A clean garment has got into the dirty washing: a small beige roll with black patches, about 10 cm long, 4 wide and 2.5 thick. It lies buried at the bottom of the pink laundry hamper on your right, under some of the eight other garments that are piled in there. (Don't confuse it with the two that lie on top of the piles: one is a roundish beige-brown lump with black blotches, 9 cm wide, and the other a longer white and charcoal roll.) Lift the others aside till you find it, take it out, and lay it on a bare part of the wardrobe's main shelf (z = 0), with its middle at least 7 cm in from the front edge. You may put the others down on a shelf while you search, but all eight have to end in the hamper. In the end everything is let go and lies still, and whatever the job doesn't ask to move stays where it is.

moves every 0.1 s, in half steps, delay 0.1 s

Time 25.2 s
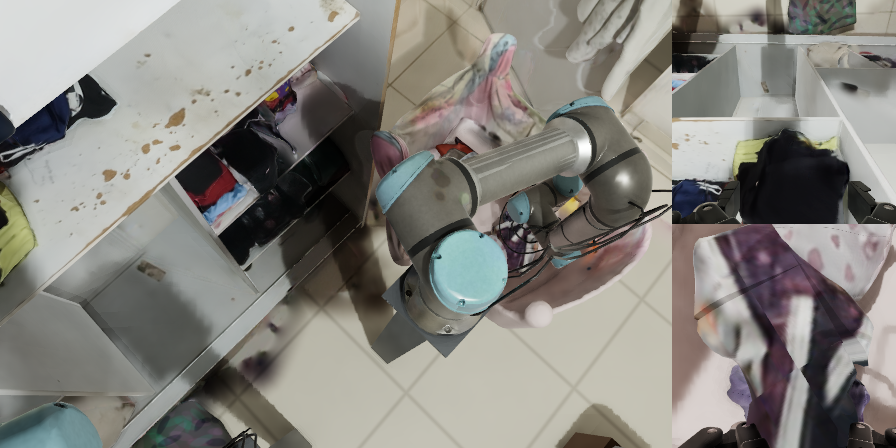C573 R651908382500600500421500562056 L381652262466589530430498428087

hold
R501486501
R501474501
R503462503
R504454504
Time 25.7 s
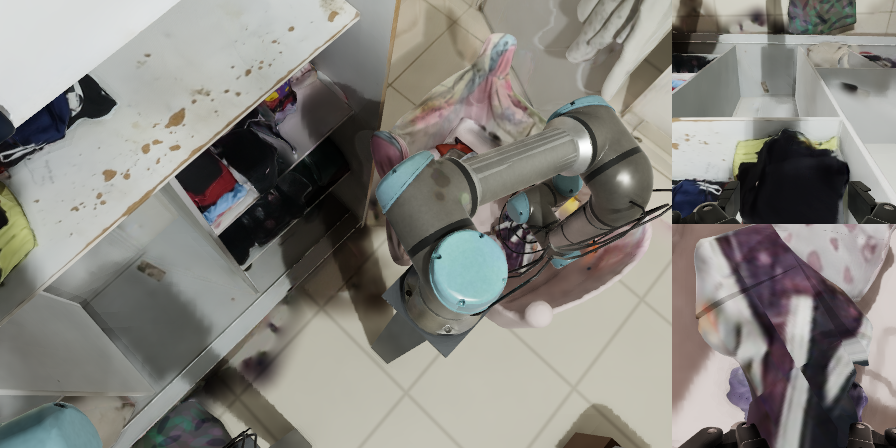C573 R650907382500600499421500562056 L381652262466589530430498428087

R504450504
R504448504
R504448504
R504450504
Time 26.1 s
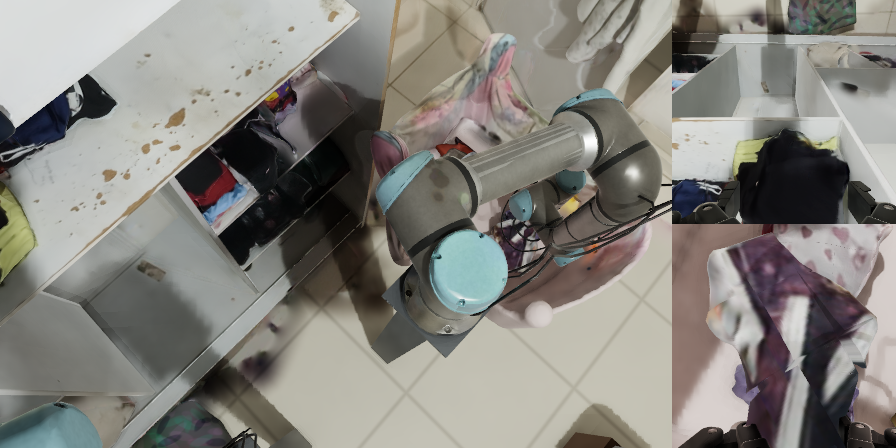C573 R650902382500600499421500562055 L381652262466589530430498428087

R502450507
R499450507
R498450509
R496450510
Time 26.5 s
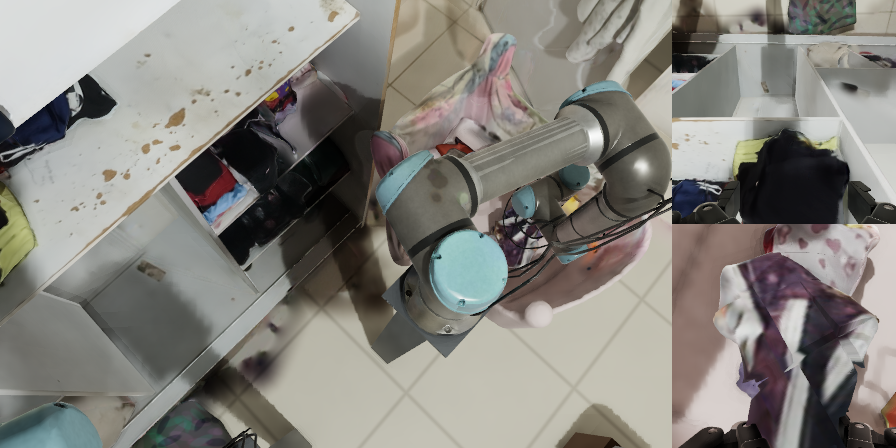C573 R650896382500600499421500562055 L381652262466589530430498428087

R496450510
R496450510
R496448510
R496452510
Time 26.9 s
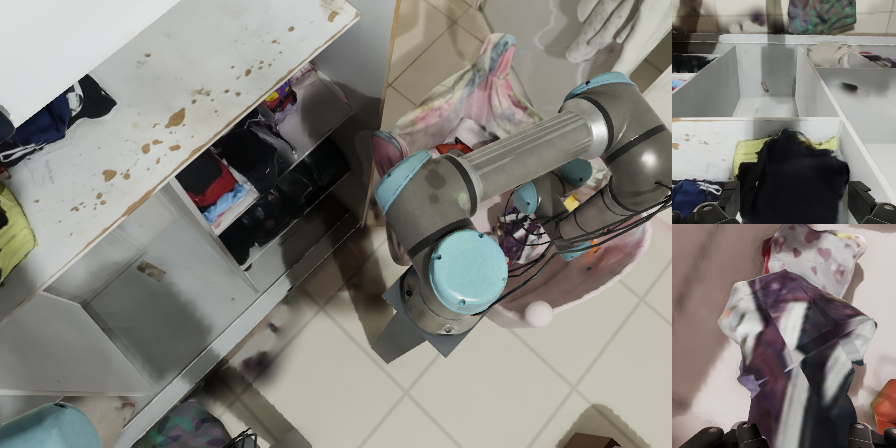C573 R649890383500600499421500562055 L381652262466589530430498428087

R499462510
R500474508
R502484507
R502490504
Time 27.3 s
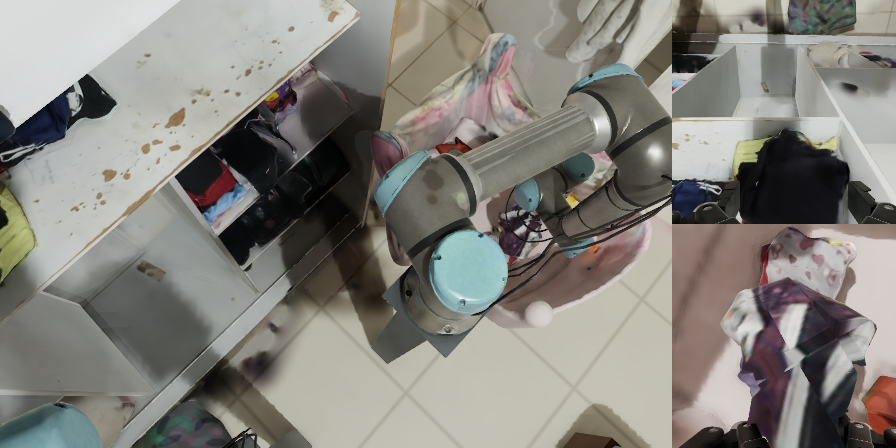C573 R648886384500600499421500562055 L381652262466589530430498428087

R503494503
R503496503
R503498503
hold
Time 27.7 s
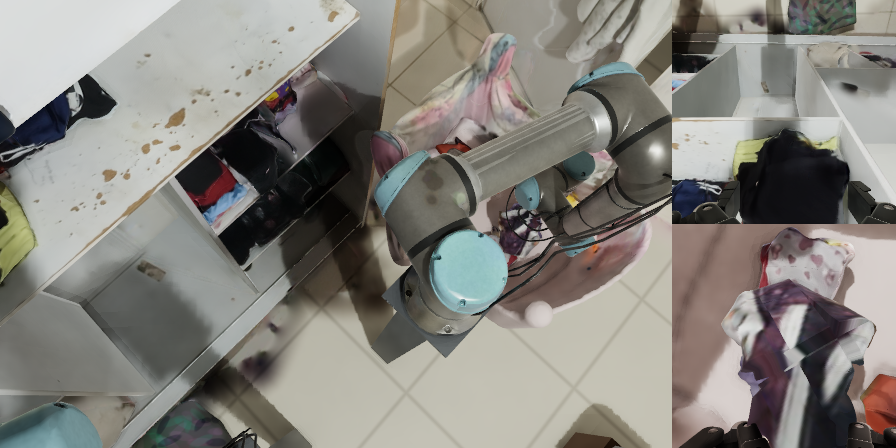C573 R648885384500600500421500562055 L381652262466589530430498428087

hold
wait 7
R478506504
R423518520500504500490
R353530532500510500490
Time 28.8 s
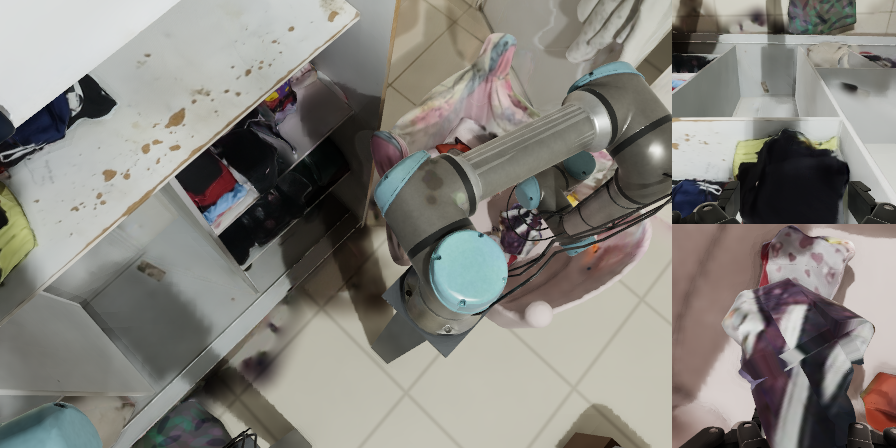C573 R648885385500600500421500562054 L381652262466589530430498428087

R293540540500514500490
R268540534500516500490
R294532523500516500490
R352522513500512500490
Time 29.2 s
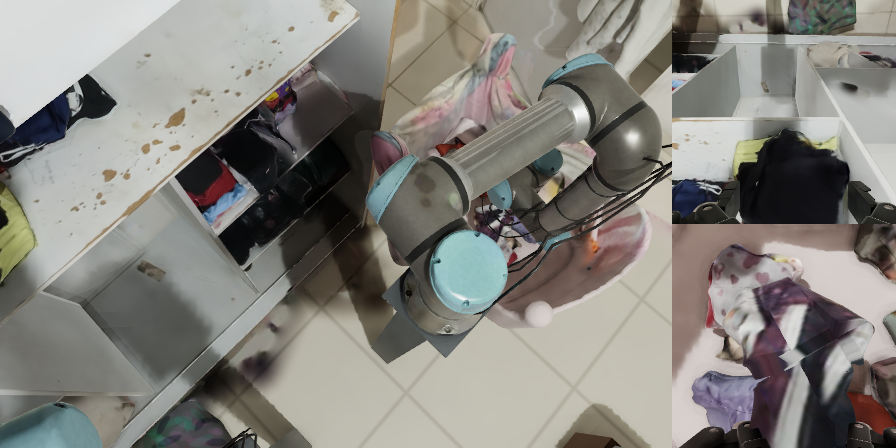C573 R627889389500600500424500565054 L381652262466589530430498428087

R410512505500508500490
R451506501
R476504500
R487502499
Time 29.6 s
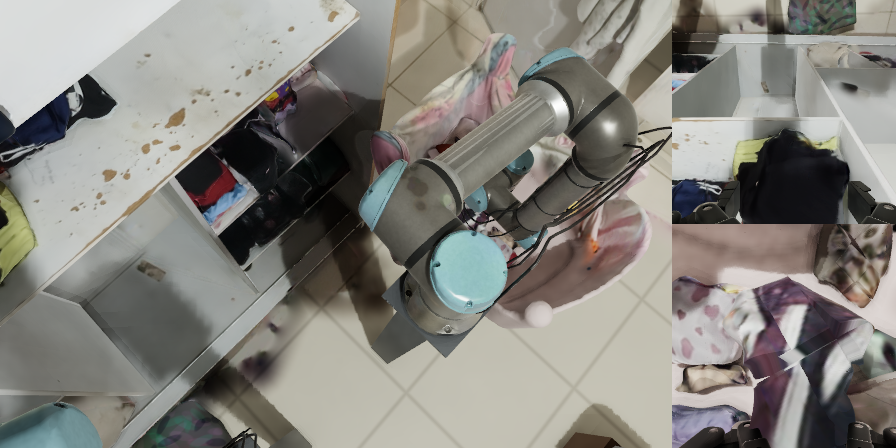C573 R614891390500600500427500568054 L381652262466589530430498428087

R494500500
hold
hold
R503500500
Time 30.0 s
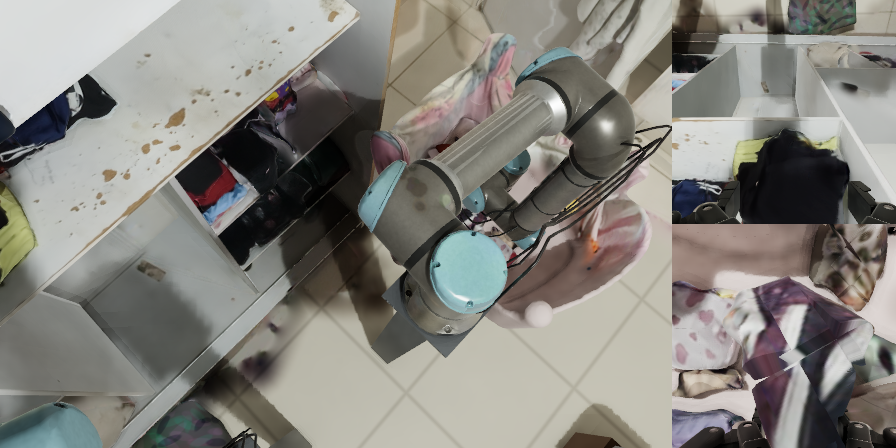C573 R612891390500600500427500569054 L381652262466589530430498428087

R506500500
R506500500
R504500501
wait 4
R500512500
R500522500
R499534499
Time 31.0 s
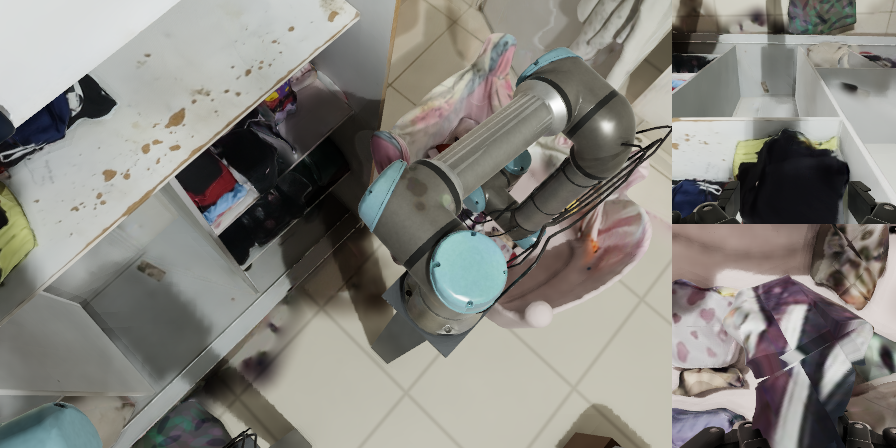C573 R613891390500600500427500569054 L381652262466589530430498428087

R497544497
R497548497
R497546497
R497546497
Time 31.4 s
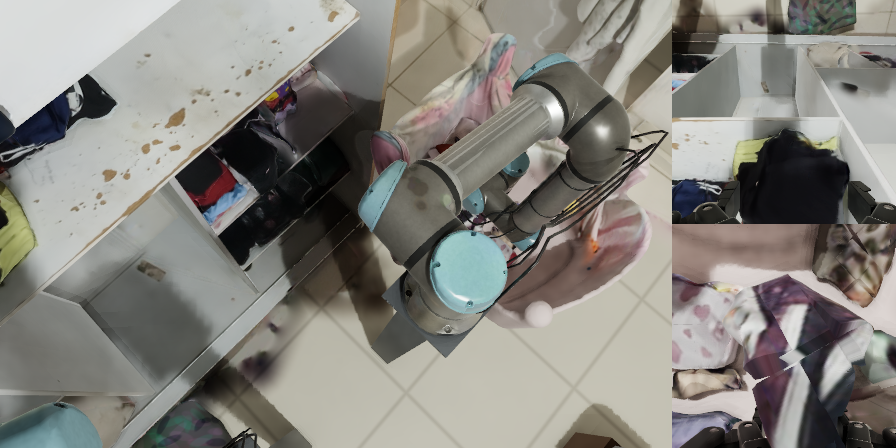C573 R613896391500600500427500569054 L381652262466589530430498428087

R497546497
R497548497
R496550496
R496552496
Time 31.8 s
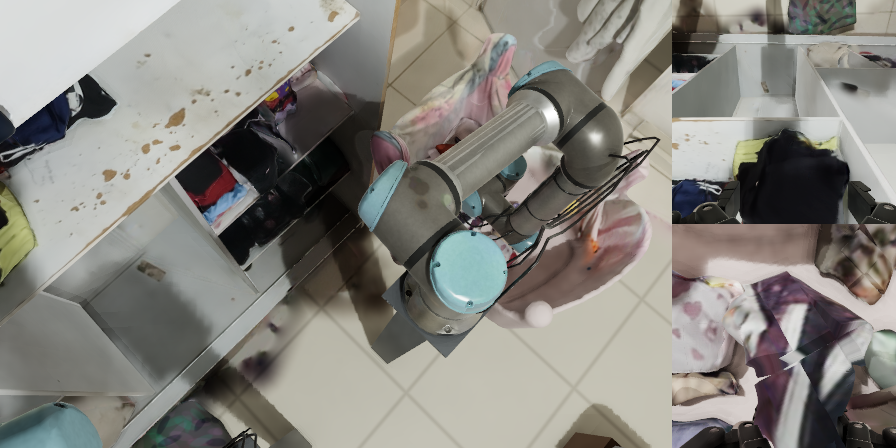C573 R613901391500600500427500569054 L381652262466589530430498428087

R496546496
R497546497
R497546497
R497548497
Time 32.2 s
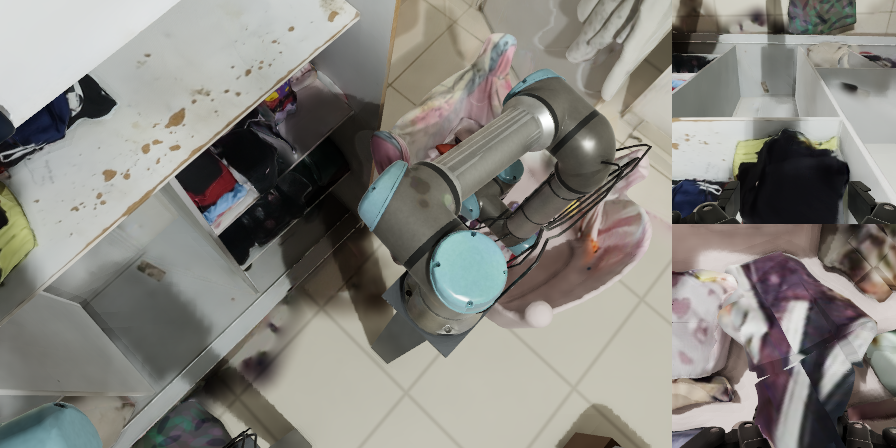C573 R613907390500600500427500569053 L381652262466589530430498428087

R497550497
R496552499
R494546497
R494536497500500500528
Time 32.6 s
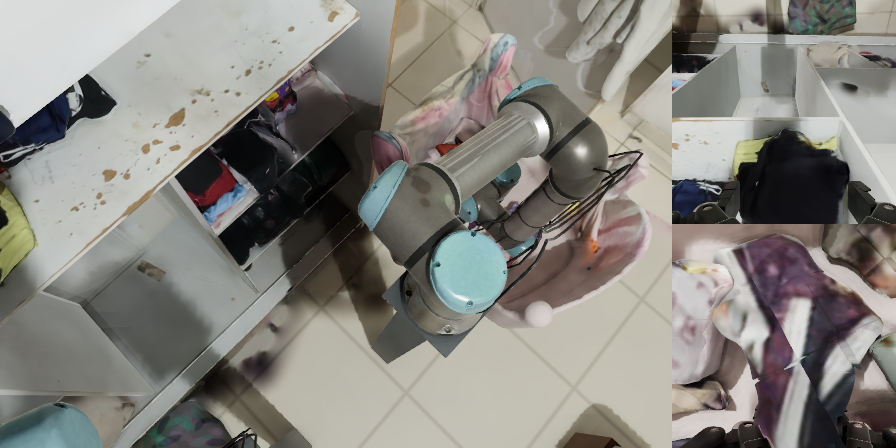C573 R613912390500600500427500569053 L381652262466589530430498428087

R494524497500500500528
R496514496500500500528
R497508497500500500528
R497504497500498500523
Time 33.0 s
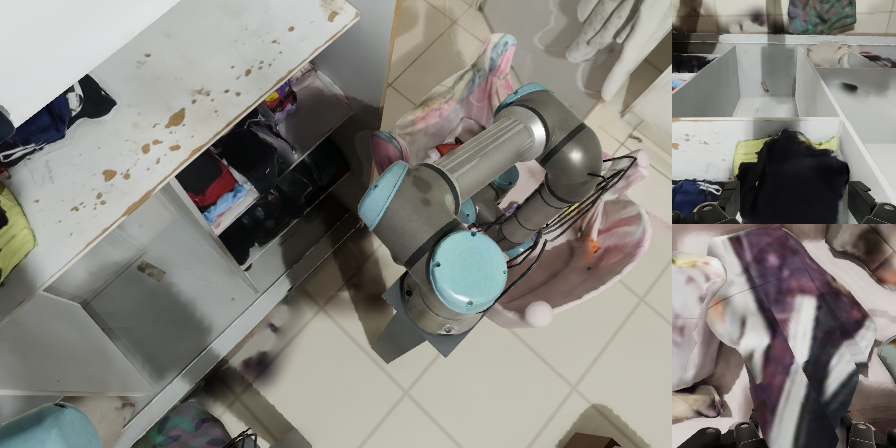C573 R613915390500600500427500569066 L381652262466589530430498428087

R497502497500498500507
hold
hold
hold
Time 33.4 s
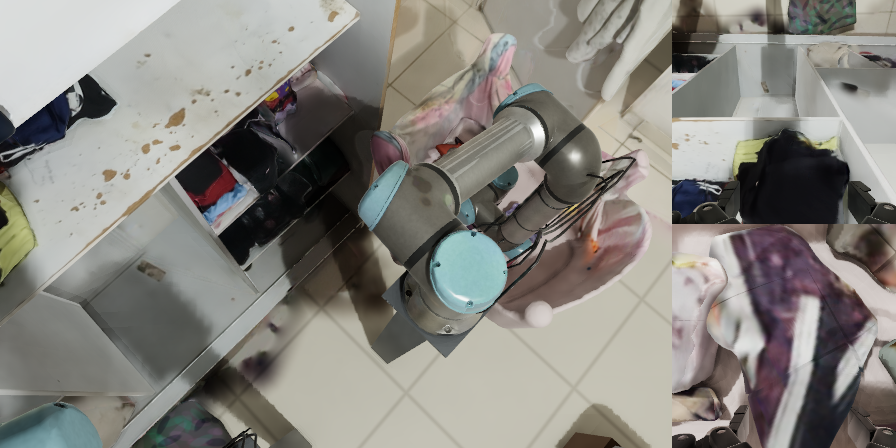C573 R613916390500600500427500568081 L381652262466589530430498428087

hold
hold
hold
hold
R501488501
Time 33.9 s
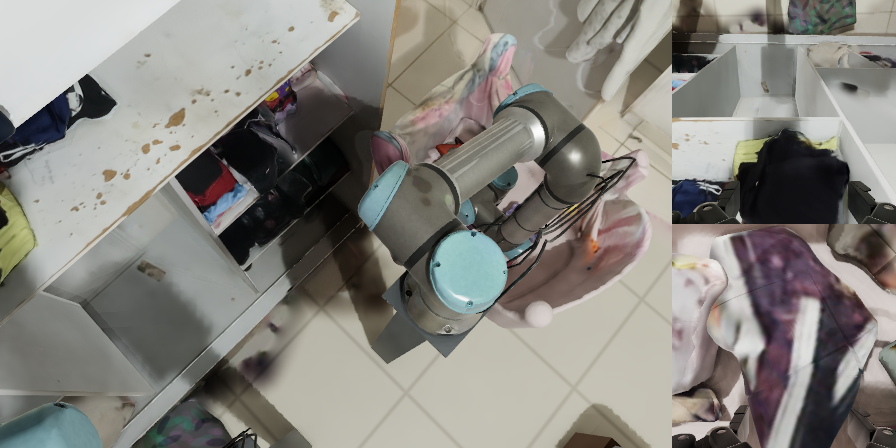C573 R612916390500600500427500568081 L381652262466589530430498428087

R501476501
R503464503
R504456504
R503452503
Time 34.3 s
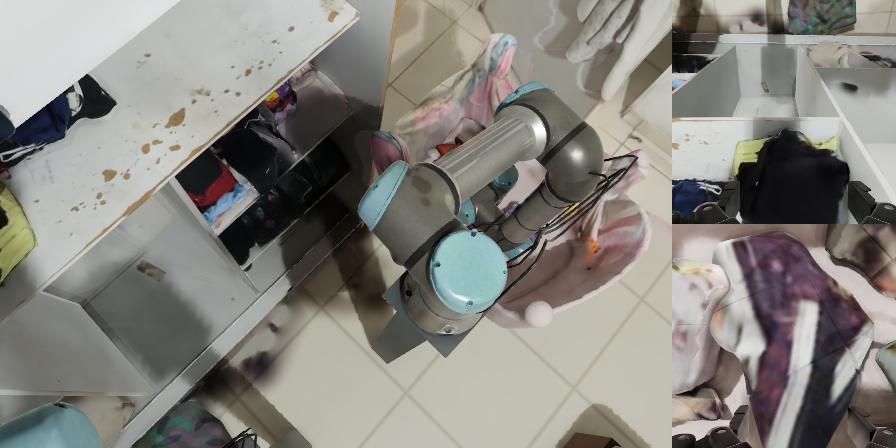C573 R612914390500600500427500568081 L381652262466589530430498428087

R503450503
R503448503
R503456503
R508456500500502500460
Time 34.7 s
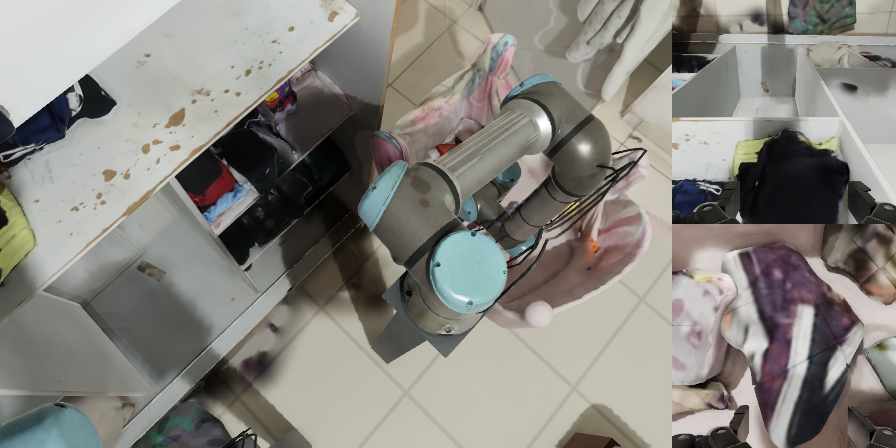C573 R612908390500600500427500568081 L381652262466589530430498428087

R512458495500502500460
R518458492500502500460
R521456489
R522456490500500500460
